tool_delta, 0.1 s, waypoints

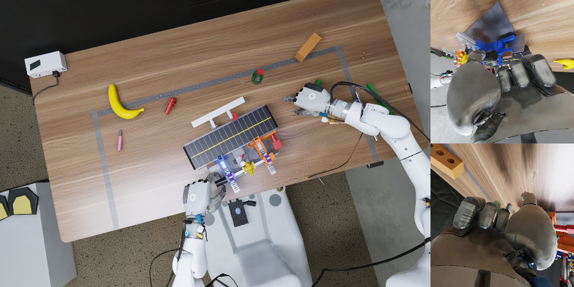R 293 1063 258, -9 97 21, 68 22 -70, 36, tips -64 -142 230, -62 -187 230, -28 -145 132, -7 -147 129, 13 -153 122. L 24 998 -25, 43 87 25, -48 -2 88, 19, tips -65 153 216, -66 183 218, -33 152 123, -12 154 120, 8 159 113. Camera 1133, 0 99 11, 100 0 0

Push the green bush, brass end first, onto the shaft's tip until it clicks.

R547509508495532486504 L501499503501499499481t500499500m500500500
